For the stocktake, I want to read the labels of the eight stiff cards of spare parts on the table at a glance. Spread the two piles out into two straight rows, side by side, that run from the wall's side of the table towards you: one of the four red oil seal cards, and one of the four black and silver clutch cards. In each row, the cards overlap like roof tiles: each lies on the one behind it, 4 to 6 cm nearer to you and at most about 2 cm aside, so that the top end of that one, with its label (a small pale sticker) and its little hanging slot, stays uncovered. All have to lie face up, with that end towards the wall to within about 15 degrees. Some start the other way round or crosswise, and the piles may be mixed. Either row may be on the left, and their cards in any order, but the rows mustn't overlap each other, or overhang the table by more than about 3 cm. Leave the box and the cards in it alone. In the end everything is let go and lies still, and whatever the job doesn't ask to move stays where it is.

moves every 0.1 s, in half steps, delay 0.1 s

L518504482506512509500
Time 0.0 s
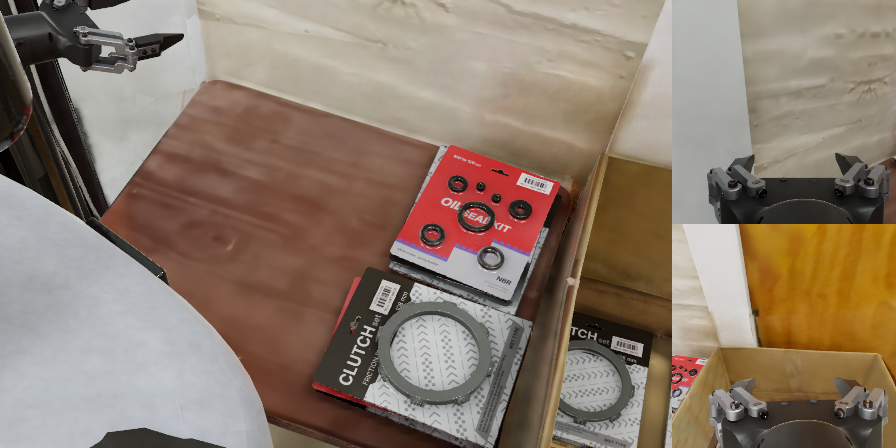C553 R609606307521558579596500474090e530564184 L458642428577526559561501421090e353652312

L536508462513526516500
L544510453514532520493e442436544
L541514453514532520493e442432552
L543516452515532521492
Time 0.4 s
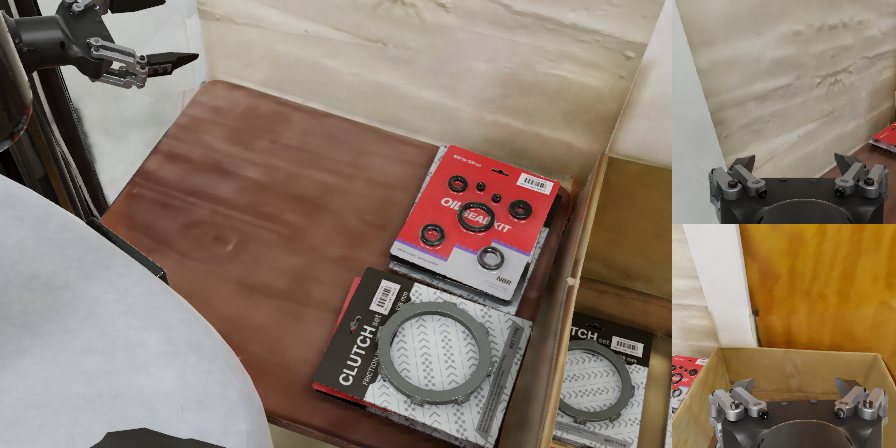C553 R609606307521558579596500474090e530564184 L465643421583529547545514412087e347645318

L541516453513530521500
L544512453514530520494
L545510452514532520500e476448569
L544512451514532520494e480444576
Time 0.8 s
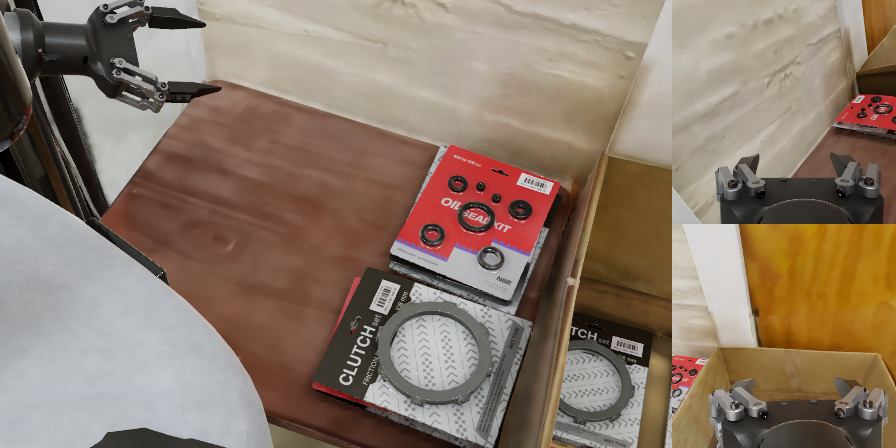C553 R609606307521558579596500474090e530564184 L474645411587539530519530407078e340634332

L543512452515532521500
L541512451514532520495
L544510451514532520500
L544510453515532518494
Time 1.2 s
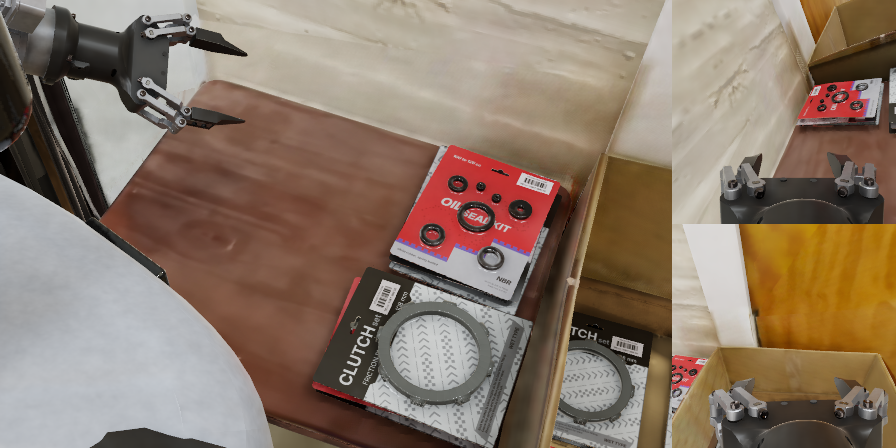C553 R609606307521558579596500474090e530564184 L482647402586548517496540408073e339624347

L543508452517532520500
L541510453515532521494
L544510453515532521500
L543510455515532518495
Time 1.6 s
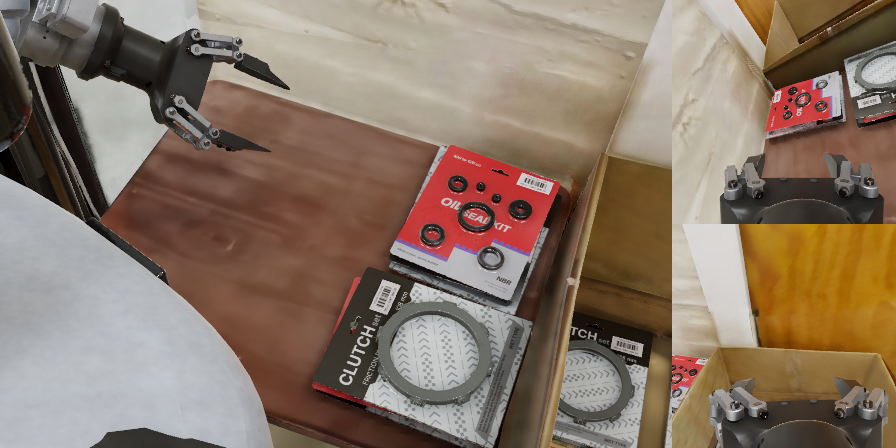C553 R609606307521558579596500474090e530564184 L491649392581558504470547417066e343609366

L540512455515532518500
L538512456515530521494
L538512459517532523500
L540512458515532521494
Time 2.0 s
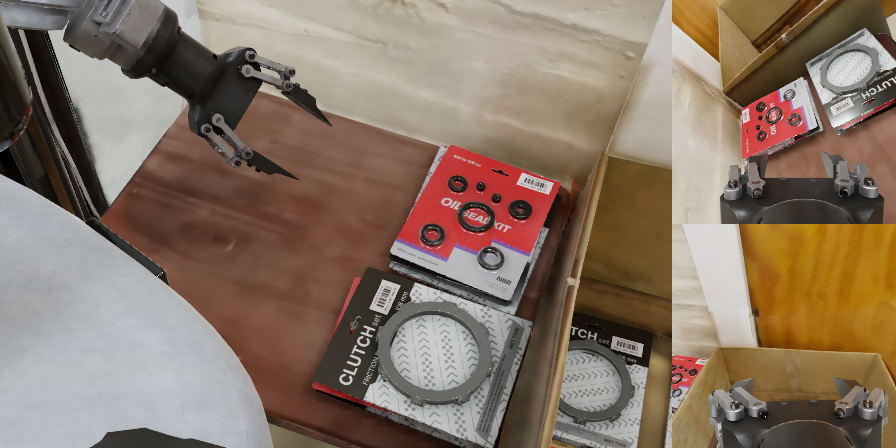C553 R609606307521558579596500474090e530564184 L499651383572569493446550432061e357581386

L541512459517530520500
L541510456517532520495
L541508456515532518500
L544508459515532518494
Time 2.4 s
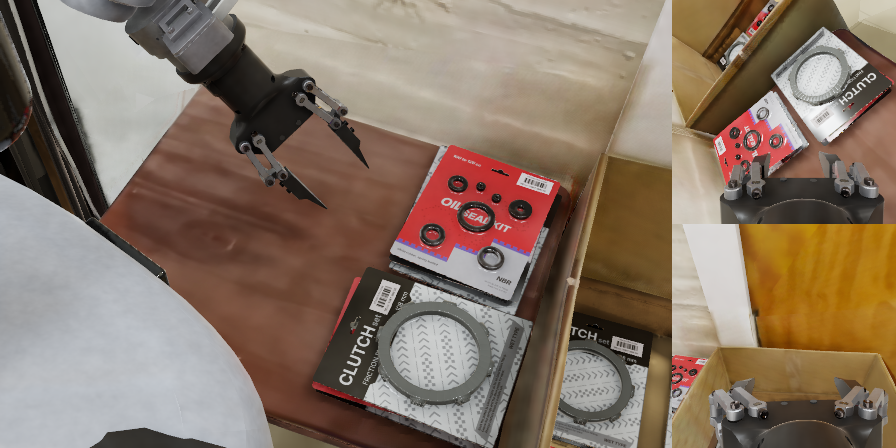C553 R609606307521558579596500474090e530564184 L508653373557581486424546455054e383557396

L544508456514532520500
L545508458515530518494
L547506459515530518500
L544508456515532518494
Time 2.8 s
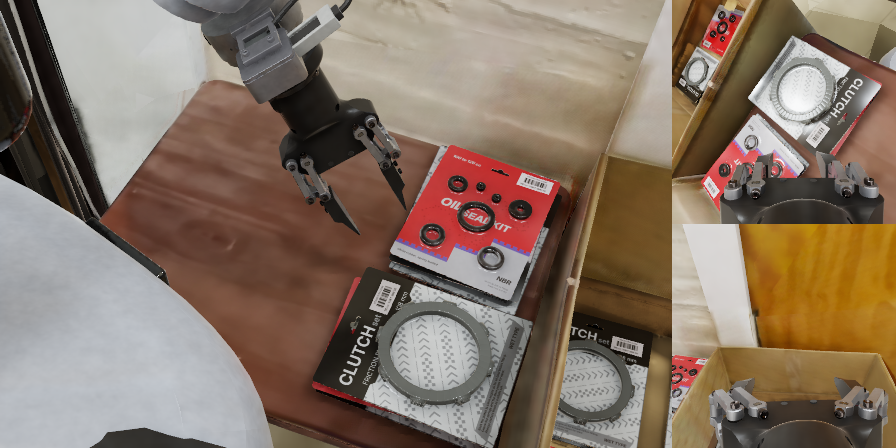C553 R609606307521558579596500474090e530564184 L516655364541590484410537479047e408546396

L547506459515532518500
L547508459515530518494
L550506459515530518500
L548506458515532518495
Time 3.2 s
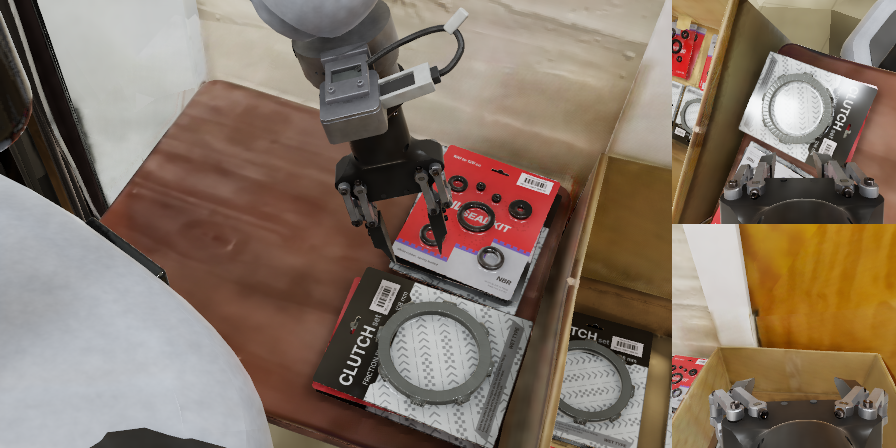C553 R609606307521558579596500474090e530564184 L523657356526596486404527500042e429540392

L550504459517532517500
L545504461514528514494e593518475
L540504466510522513500e575530488
L533506470506518511500
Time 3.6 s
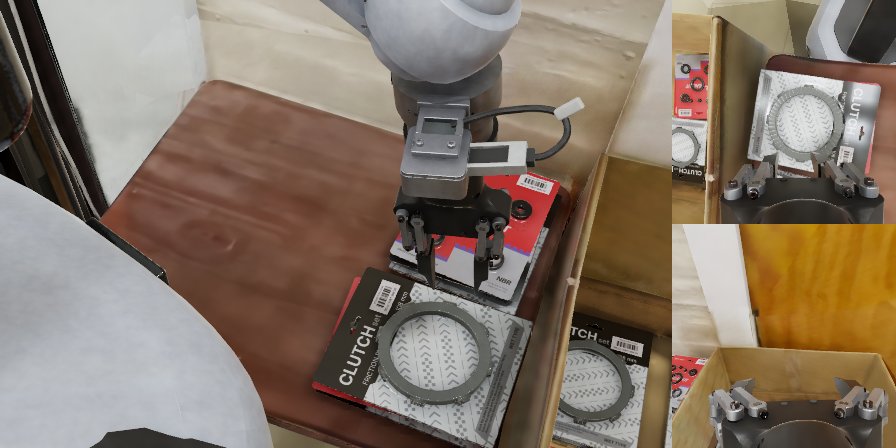C553 R609606307521558579596500474090e530564184 L531658348511599493404513523036e449539385

L521502482506510506500
L518500487504508504500e527528504
L516502487506510506500e528536511
L518504479501510504500
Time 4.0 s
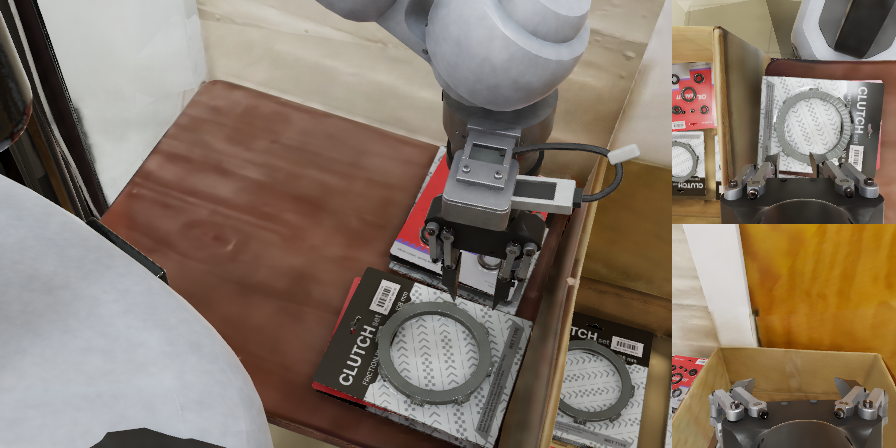C553 R609606307521558579596500474090e530564184 L535659345505600497406505533034e458544383

L513502482501508504500
L513502490504506504500
L511502489504508504500e524534507
L513502487504508504500e523542514
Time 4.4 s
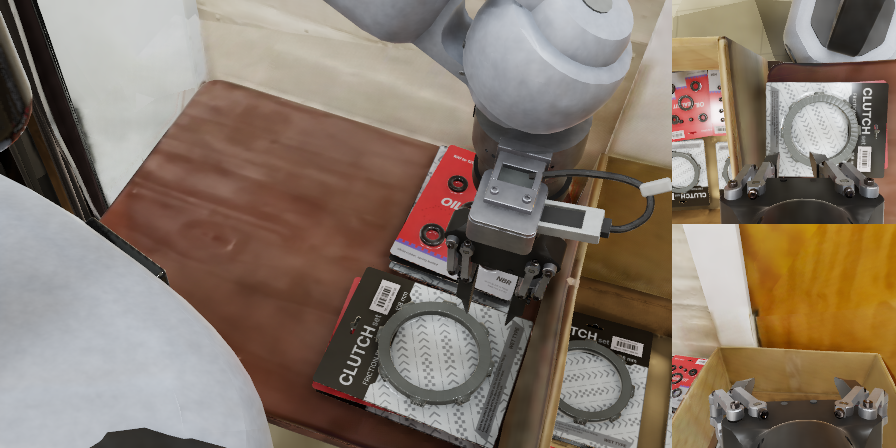C553 R609606307521558579596500474090e530564184 L537659343502600500407502538034e463547382

L510502484
L509500492
hold
hold
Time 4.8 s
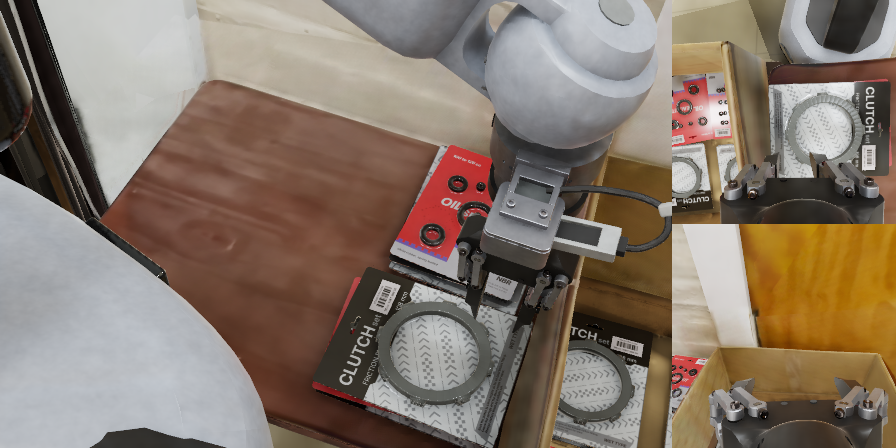C553 R609606307521558579596500474090e530564184 L539659341500600501408500540034e466552383

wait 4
L496526493
L492554489
L485570484e518556518
L486566486497502503500e515564524
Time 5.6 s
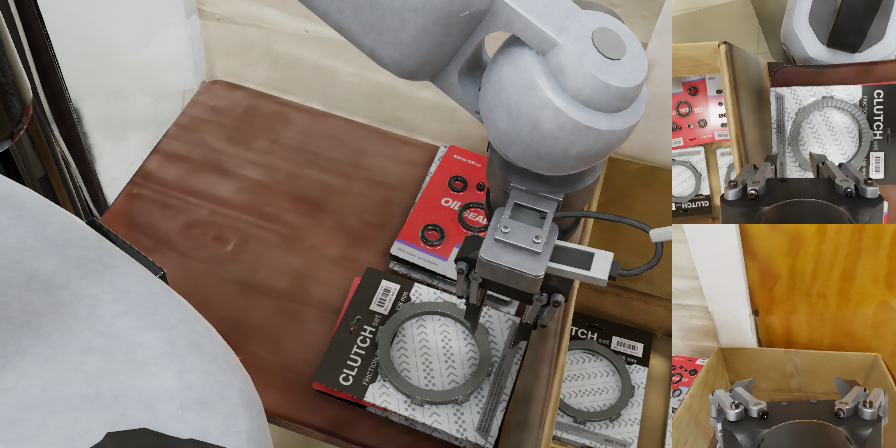C553 R609606307521558579596500474090e530564184 L539665340501600501408501540034e467554384

L490540484
L496526496
L499526501e503538514
L496524501e503544517
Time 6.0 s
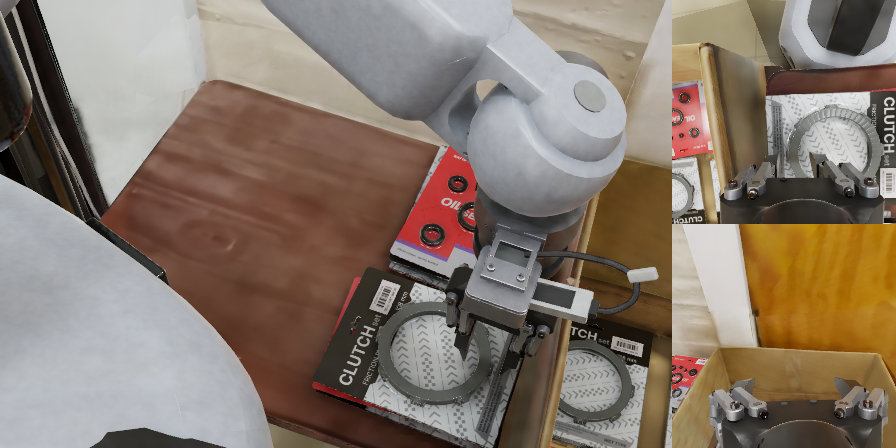C553 R609606307521558579596500474090e530564184 L537674339500600500409500541034e469563387

L496516496
L501506499500500500466
L500502500500498500466
L500500500500498500477
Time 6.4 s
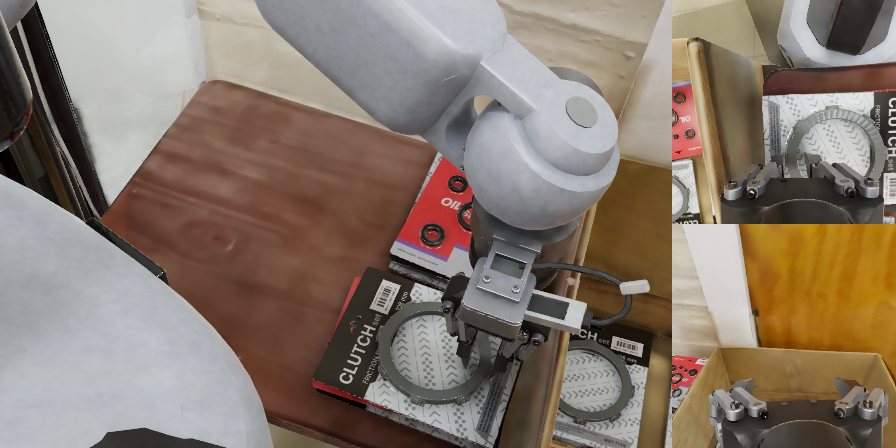C553 R609606307521558579596500474090e530564184 L537676338500600500409500541018e470567389

L499500501500500500488
L497502500500500500488
L497502500500500500488
L499470501
L499440501
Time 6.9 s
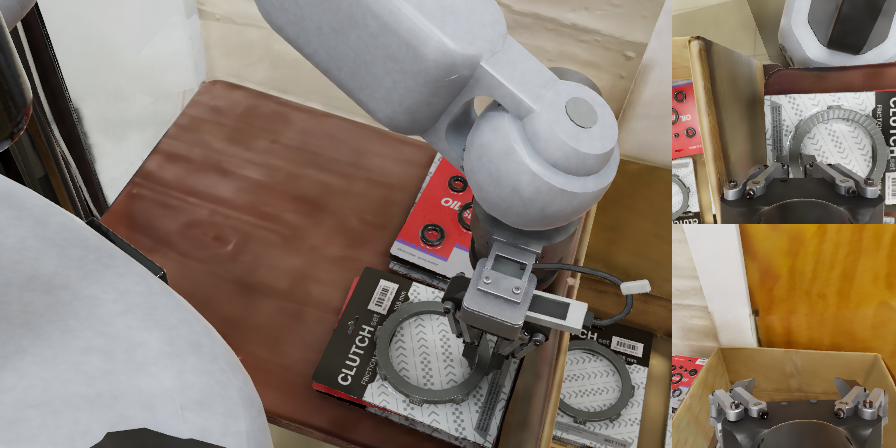C553 R609606307521558579596500474090e530564184 L537676338500600500408500540013e470567389

L507450501e487486504
L506480500e496502504
hold
hold
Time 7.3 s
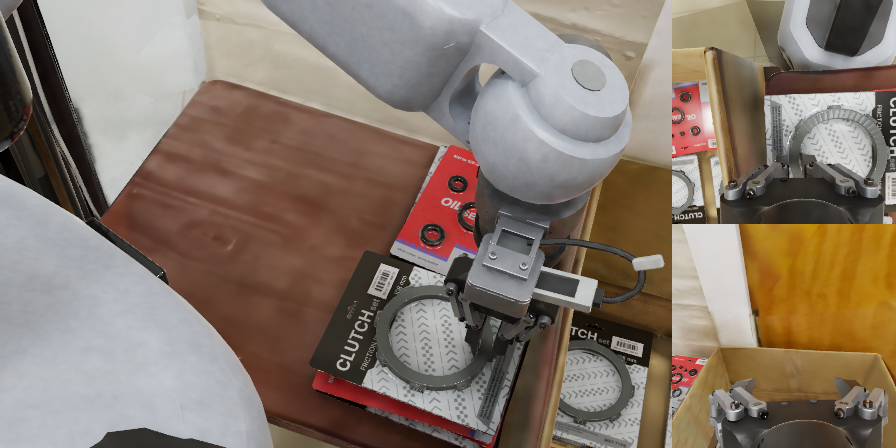C553 R609606307521558579596500474090e530564184 L537669338500600500409500540013e467565390

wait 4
L483500525500514500490
L463500548500526500490
L466500545501520501490
L464502541501518501490
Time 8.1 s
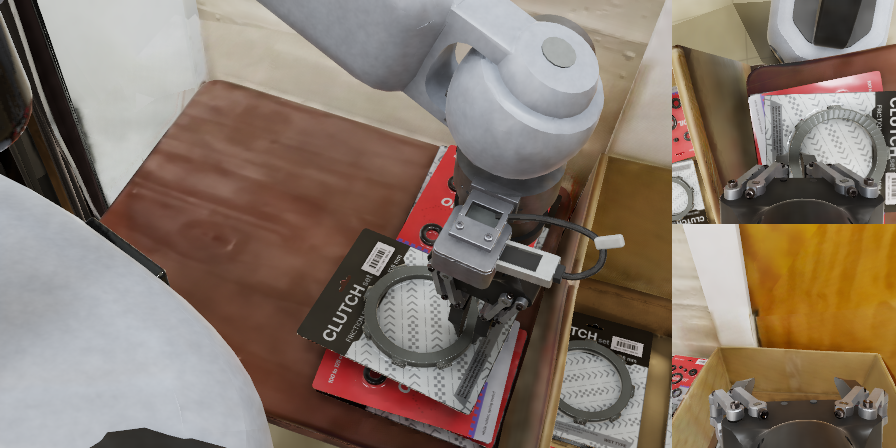C553 R609606307521558579596500474090e530564184 L532669345500600500414500551013e461565394

L459502549500522500490
L452502562501522499490
L470502535503514500490
L470502532501514501490
